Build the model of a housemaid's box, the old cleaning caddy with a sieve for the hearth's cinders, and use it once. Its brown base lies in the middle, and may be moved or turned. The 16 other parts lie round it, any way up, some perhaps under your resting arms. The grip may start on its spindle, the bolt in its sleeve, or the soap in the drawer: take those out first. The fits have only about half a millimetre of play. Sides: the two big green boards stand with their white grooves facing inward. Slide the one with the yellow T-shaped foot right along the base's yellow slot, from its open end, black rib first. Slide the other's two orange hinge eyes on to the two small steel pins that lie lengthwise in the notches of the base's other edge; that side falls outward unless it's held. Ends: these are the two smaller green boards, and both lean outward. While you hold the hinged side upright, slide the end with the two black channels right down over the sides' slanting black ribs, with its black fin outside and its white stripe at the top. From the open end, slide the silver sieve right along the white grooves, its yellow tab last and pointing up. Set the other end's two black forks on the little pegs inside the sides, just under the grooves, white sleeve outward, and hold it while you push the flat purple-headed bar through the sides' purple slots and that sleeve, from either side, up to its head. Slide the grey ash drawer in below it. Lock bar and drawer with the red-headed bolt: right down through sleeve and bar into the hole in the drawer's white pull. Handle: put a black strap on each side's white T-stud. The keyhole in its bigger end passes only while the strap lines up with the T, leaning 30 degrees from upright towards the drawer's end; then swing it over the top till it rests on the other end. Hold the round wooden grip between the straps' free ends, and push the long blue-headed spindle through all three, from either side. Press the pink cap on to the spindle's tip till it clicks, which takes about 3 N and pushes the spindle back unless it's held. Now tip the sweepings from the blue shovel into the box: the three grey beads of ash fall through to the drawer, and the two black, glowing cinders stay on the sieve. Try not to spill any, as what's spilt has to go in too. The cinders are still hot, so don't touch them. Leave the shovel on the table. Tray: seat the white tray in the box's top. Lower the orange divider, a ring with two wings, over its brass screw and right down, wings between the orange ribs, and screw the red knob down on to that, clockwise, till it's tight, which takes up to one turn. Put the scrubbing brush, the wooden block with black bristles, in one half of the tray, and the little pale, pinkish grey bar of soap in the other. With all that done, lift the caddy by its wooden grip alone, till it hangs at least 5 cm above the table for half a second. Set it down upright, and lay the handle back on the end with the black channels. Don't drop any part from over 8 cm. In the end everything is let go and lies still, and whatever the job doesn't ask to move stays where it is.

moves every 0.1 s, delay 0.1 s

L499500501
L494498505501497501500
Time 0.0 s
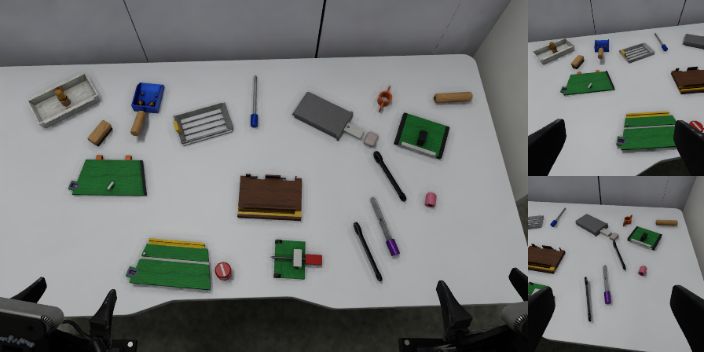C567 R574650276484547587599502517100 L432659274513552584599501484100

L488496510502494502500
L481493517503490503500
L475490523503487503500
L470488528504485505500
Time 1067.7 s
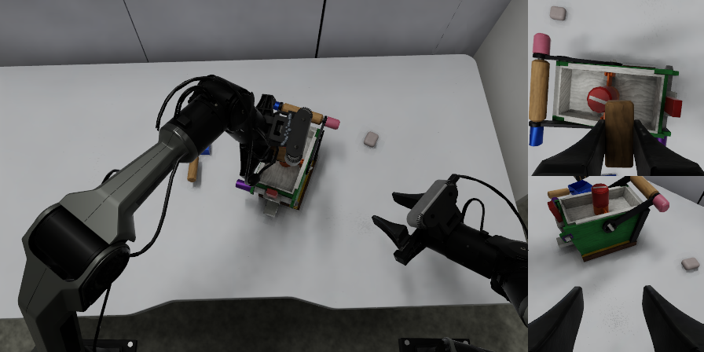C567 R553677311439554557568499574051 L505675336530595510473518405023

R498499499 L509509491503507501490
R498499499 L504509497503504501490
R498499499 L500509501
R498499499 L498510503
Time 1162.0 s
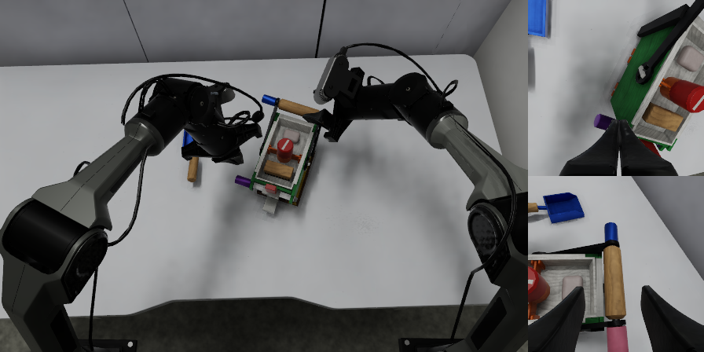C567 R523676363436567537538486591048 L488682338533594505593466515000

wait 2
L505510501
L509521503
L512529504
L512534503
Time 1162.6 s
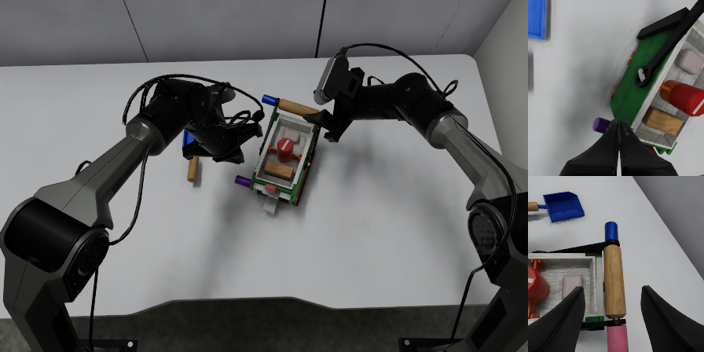C567 R523676363436567537538486591048 L489684339533594506593466515000

L510529499
L507525498
L505522497
L504521496
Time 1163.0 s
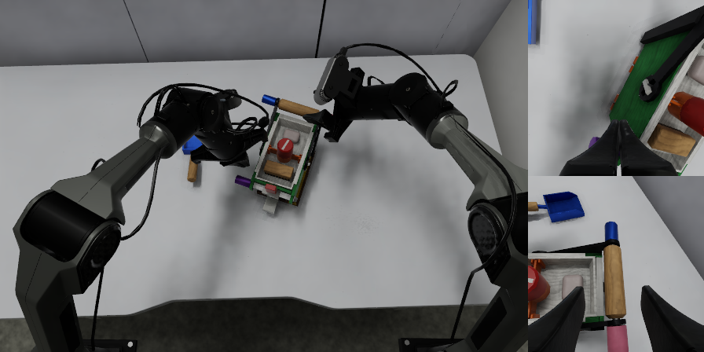C567 R523676363436567537538486591048 L491691340533594507593466516000

L504518494
L503515491
L503511490
L502509490
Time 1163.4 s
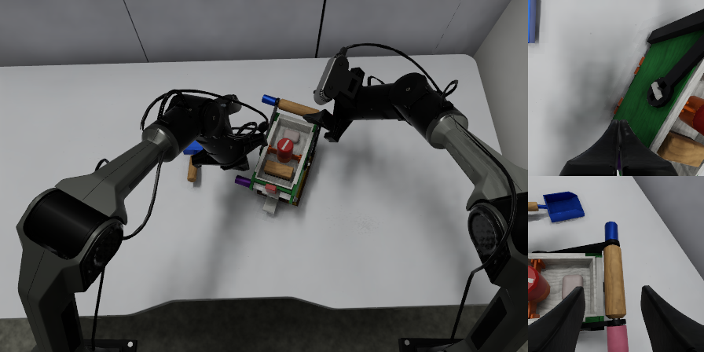C567 R523676363436567537538486591048 L490695340532594507593467516000

L503506490
L503504491
L503503491
L502503490
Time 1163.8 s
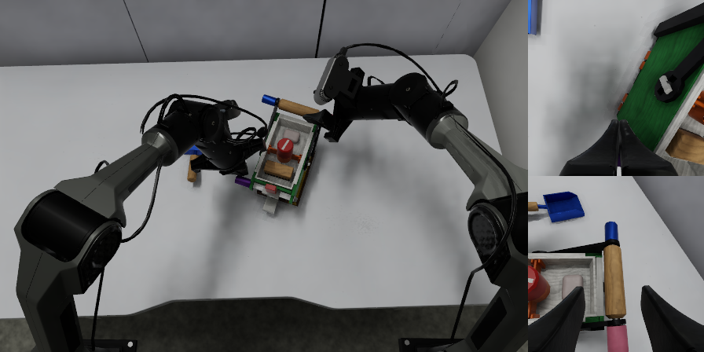C567 R523676363436567537538486591048 L490696338532595506593467516000

L503503492
L504503494
L504504495
L504504495
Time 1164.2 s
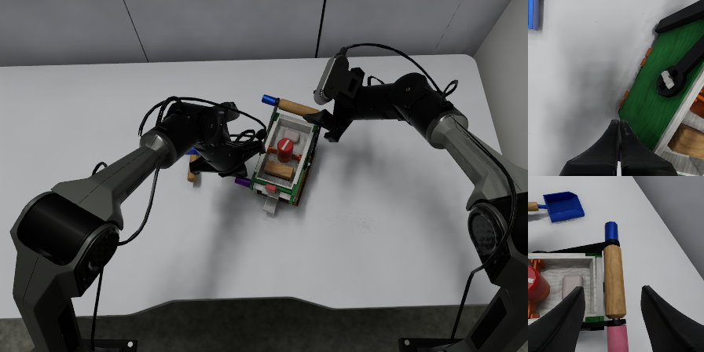C567 R523676363436567537538486591048 L490696337532594506593467516000

L504504495
L504504495
L504504495
L503503495
L502503496
L501502496
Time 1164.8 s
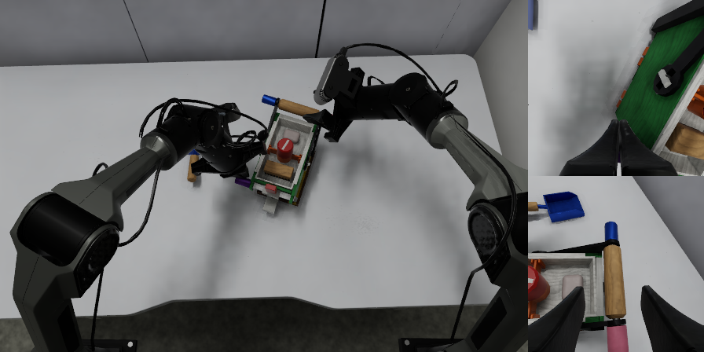C567 R523676363436567537538486591048 L491696337533594507593466516000

L500502496
L500502496
L500503497
L500503497
L500503496
L500502497
L500503497
L500502497
L500502496
L500498503
L501494509
L498482508
L494472506
L490466502
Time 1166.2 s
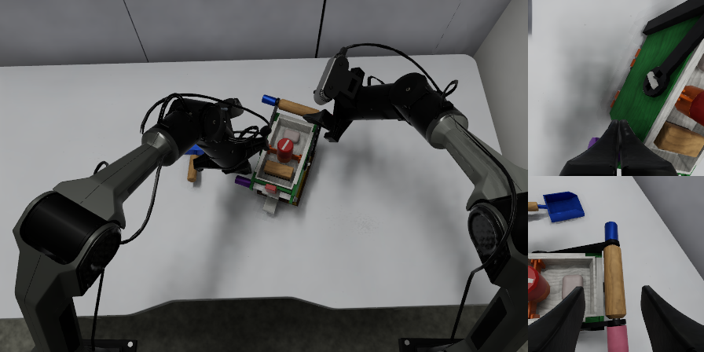C567 R523676363436567537538486591048 L492693338534594506593465514000

L487460502
L489471503
L491484503
L494494504
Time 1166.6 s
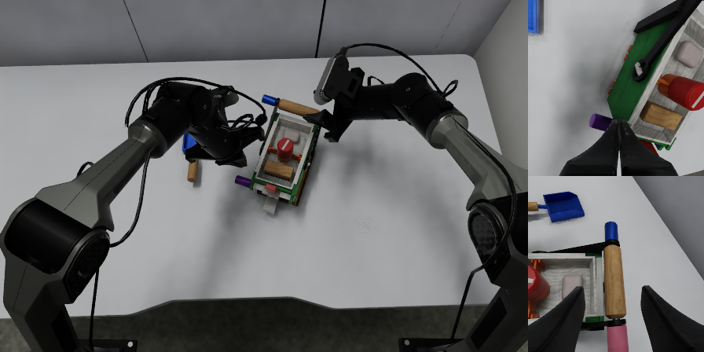C567 R523676363436567537538486591048 L490683337534594505593465514000

L495498504
L495497504
L495497504
L495497505
L495497505
L495497504
L495497505
L495498505
L495498505
L495497505
L500508506
L504519507
L507527508
L508532508
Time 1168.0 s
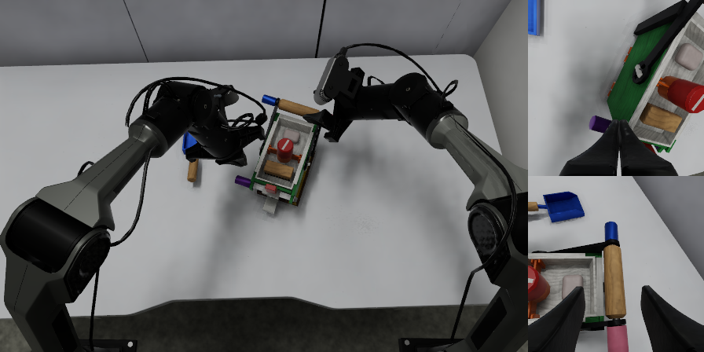C567 R523676363436567537538486591048 L490685338534594505593465514000

L505525504
L502522502
L500520502
L500516502
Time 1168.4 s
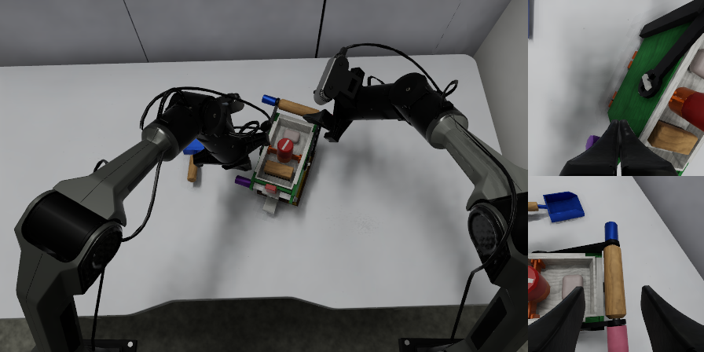C567 R523676363436567537538486591048 L492692339533594506593466515000

L500512499
L499509497
L498506495
L498504494
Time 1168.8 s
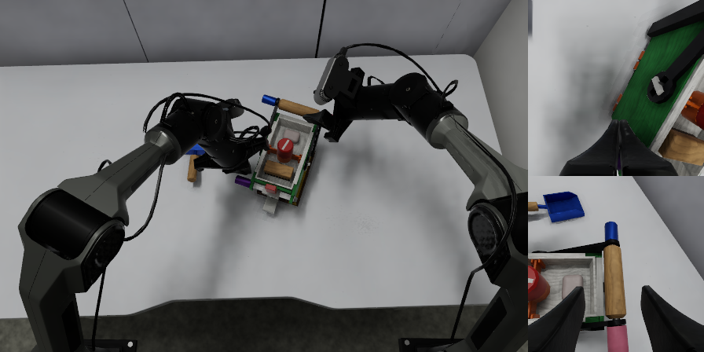C567 R523676363436567537538486591048 L491696338533594506593467515000

L498501494
L499499495
L498500493
L498501492
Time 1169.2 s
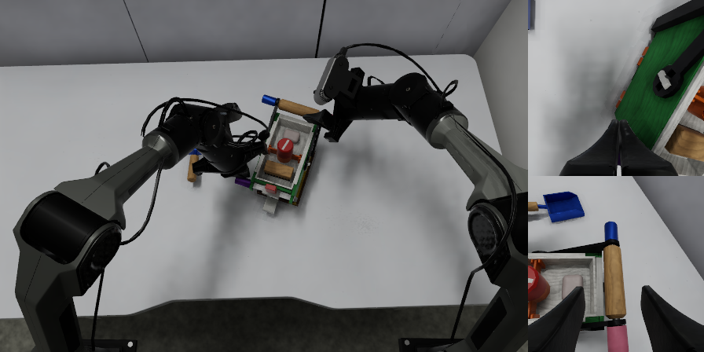C567 R523676363436567537538486591048 L491696337533594506593466516000

L497502491
L497503490
L498503492
L499503493
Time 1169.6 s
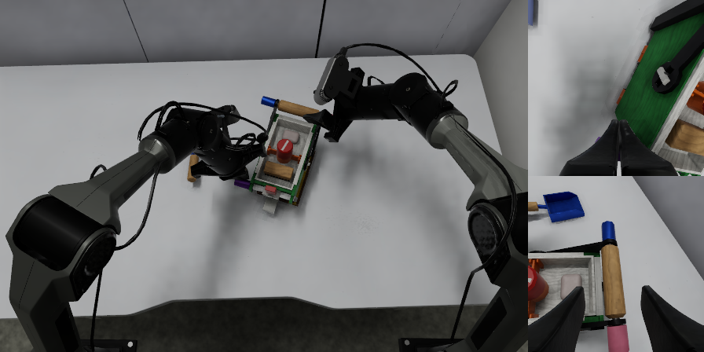C567 R523676363436567537538486591048 L490696335534594508592465515000

L499503494
L499503494
L499504494
L499504494
L499503495
L499503496
L499503496
L499503496
L499503496
L499503496
L499503496
L499503496
L499503496
L499503496
L499502497
L499502497
L499502497
L499502497
L499502497
L499502497
L499502497
L500502497
L500502497
L500502497
L500502497
L500502497
L501501505
L503501512
L501489513
L498478512
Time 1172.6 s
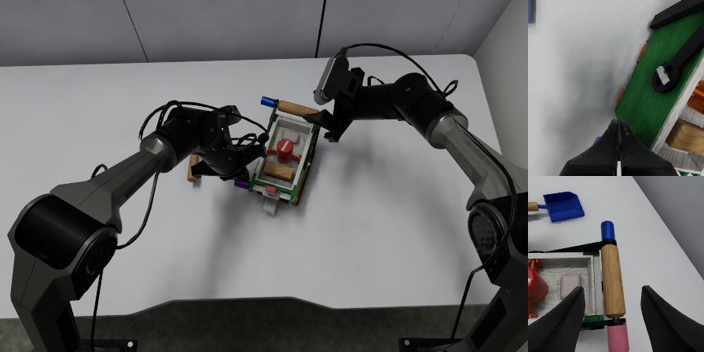C567 R523676363436567537538486591048 L491696335533594506593466515000

L494467512
L492460514504498499500
L493466516505498499500
L496475519507497498500
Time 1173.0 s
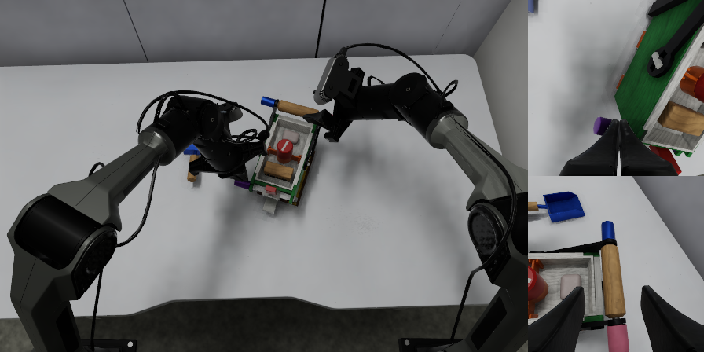C567 R523676363436567537538486591048 L490690333532595499594469514000

L498483520508497498500
L499486520508496498500
L499486520508496498500
L499486520508496498500
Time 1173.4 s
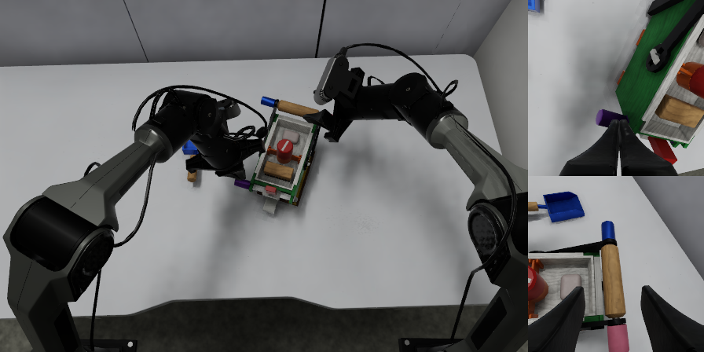C567 R523676363436567537538486591048 L489689332531595498594469514000

L500486520508497497500
L500486520508497497500
L500486520508497497500
L500486520508497497500
L500486520508497497500
L500486520508496497500
L500486520508497497500
L500500500500500500500
hold
L500498504
L502495509504499498500
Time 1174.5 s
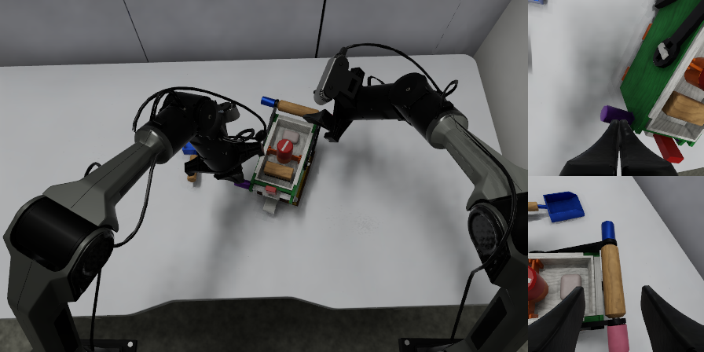C567 R523676363436567537538486591048 L488690330530595495595471515000

L503494513505498498500
L503494513505498498500
L503493513505498498500
L503493514505498498500
L503493514506498497500
L503493514506498497500
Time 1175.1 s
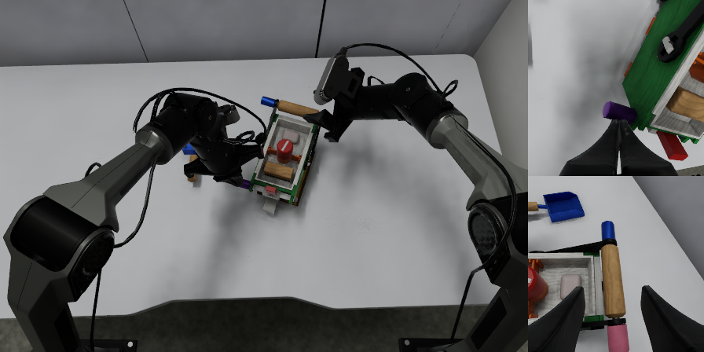C567 R523676363436567537538486591048 L488690329529595493595472515000

L503493515506498497500
L503493515506498497500
L503493515506498497500
L495487515506498498540
L487482514505498498540
L479478514506498497529
L473476514506498497509
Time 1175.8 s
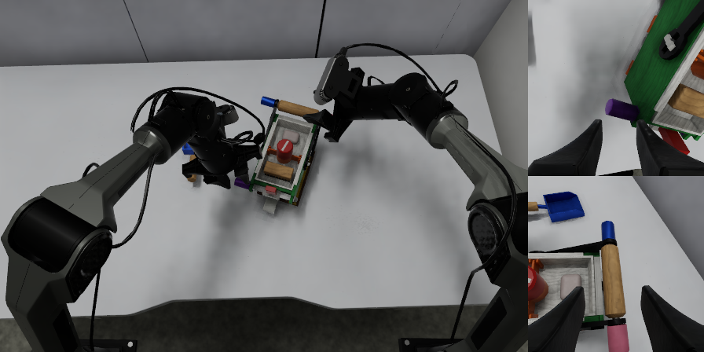C567 R523676363436567537538486591048 L486689329529595493595472514035

L470480513506497498500
L468485511506497498500
L469489509506497498500
L472492509506498498500
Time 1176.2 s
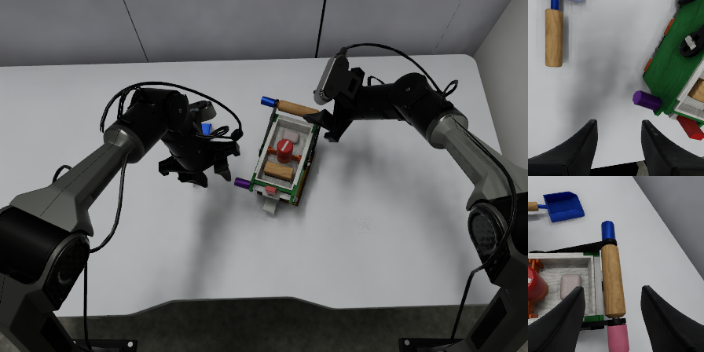C567 R523676363436567537538486591048 L477685328529595493595472514040

L477492511506498498500
L486492513507498497500
L488491513507498497500
L489492513507497498500
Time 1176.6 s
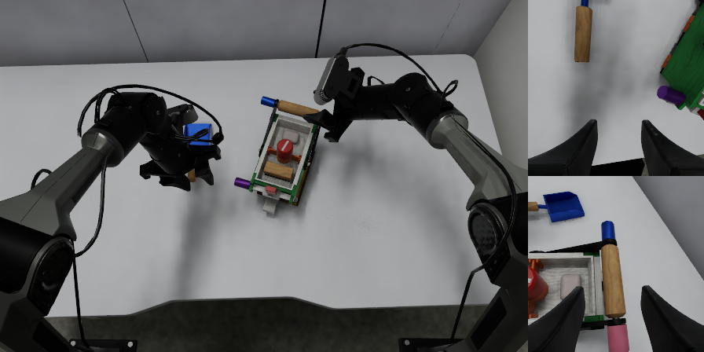C567 R523676363436567537538486591048 L470685326529595492595472514040

L489492514507497498500
L489492515507497498500
L489492515507497498500
L489492515507497498500
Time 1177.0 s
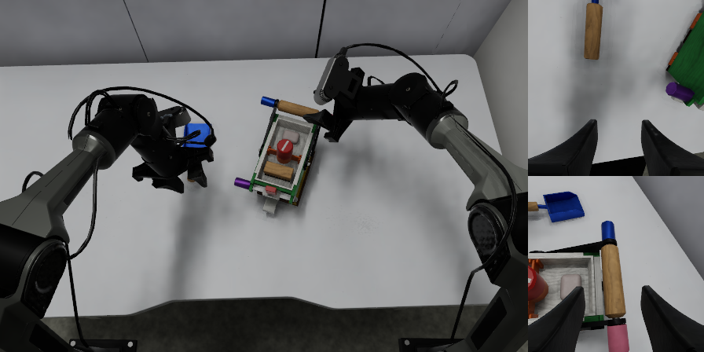C567 R523676363436567537538486591048 L466685325530595491595472514040

L490492515508497498500
L493492515508497499500
L496492516507497499500
L497492516507497499500
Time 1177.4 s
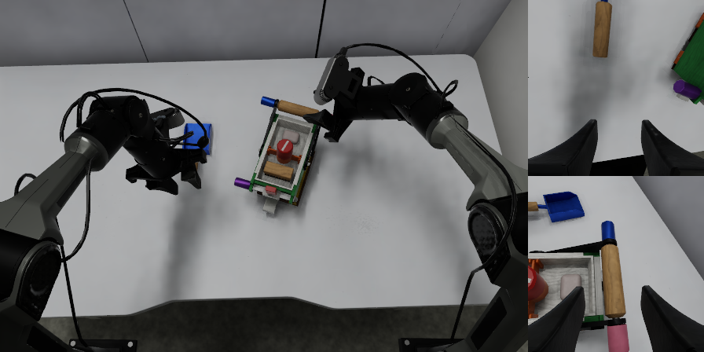C567 R523676363436567537538486591048 L464685325530595491595471514040

L497492516507497499500
L497492517508497498500
L497492517508497498500
L498492517508497499500
L498492517507497499500
L498492517507497499500
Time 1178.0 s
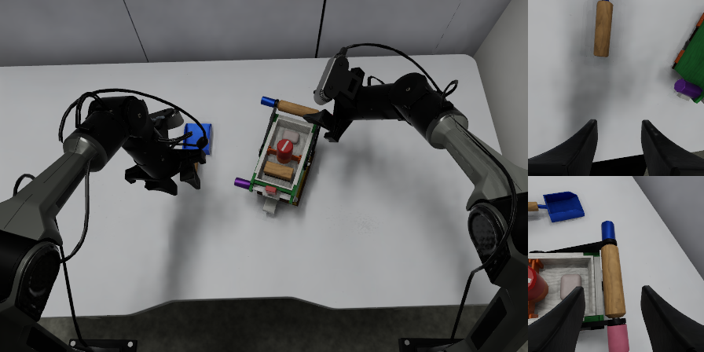C567 R523676363436567537538486591048 L464685324530595491595471514040

L498492517507497499500
L499492518508497499500
L499492518508497499500
L498492518508497499500
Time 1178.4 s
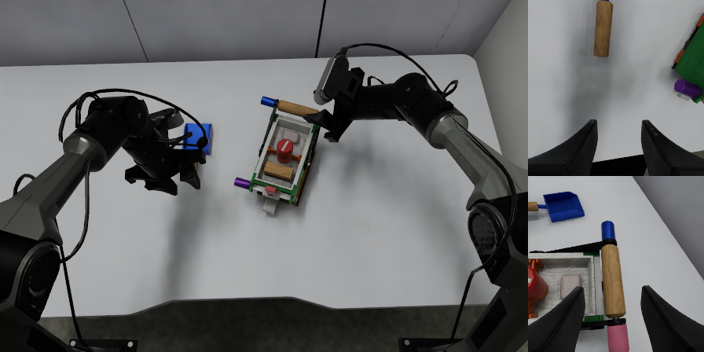C567 R523676363436567537538486591048 L464685324530595491595471514040

L498492518507497499500
L498492518507497499500
L498492518507497499500
L499492518508497499500
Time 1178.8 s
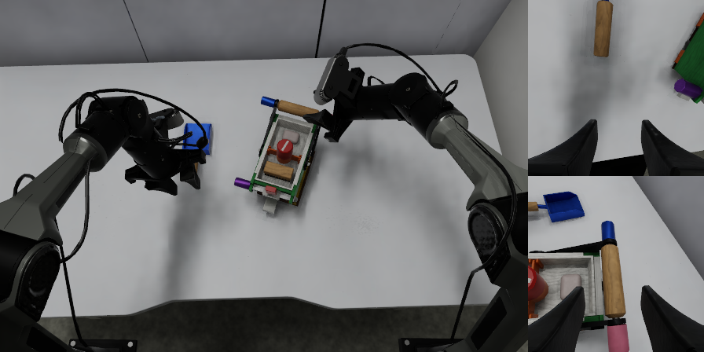C567 R523676363436567537538486591048 L464685324530595491595471514040

L499492518508497499500
L498492518508497499500
L498492518508497499500
L498492518507497499500
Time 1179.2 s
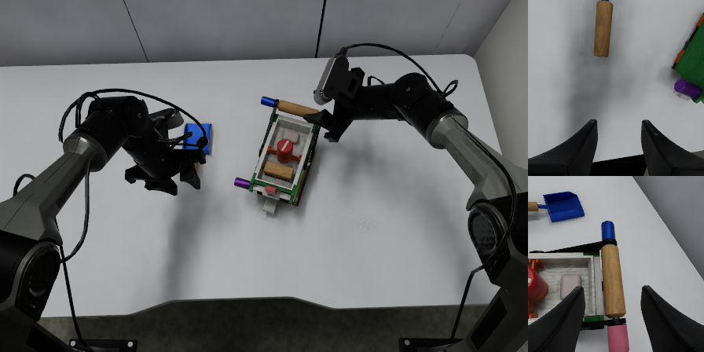C567 R523676363436567537538486591048 L464685324530595491595471514040

L498492518507497499500
L498492518507497499500
L499492518508497499500
done
